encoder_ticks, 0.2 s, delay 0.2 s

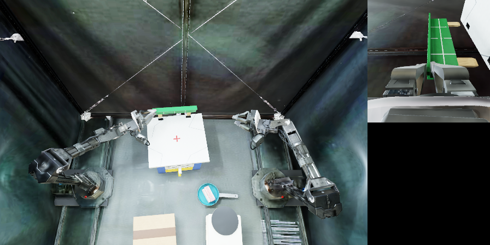R joints -80 -31 38 -114 -61 6, 253 -243 309, 29 86 -42, -14 -40 -91, 39. L joints 53 -11 47 35 -42 64, 311 141 278, 51 -86 -1, 1 2 -100, 5. Camera -223 18 1238, 45 -2 -90, 0 -100 2
1135,1691,2485,755,1355,2119,39,2650,1928,2586,2447,1571,2774,5

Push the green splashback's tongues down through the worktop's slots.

1135,1691,2485,755,1355,2119,40,2647,1951,2595,2403,1541,2809,0
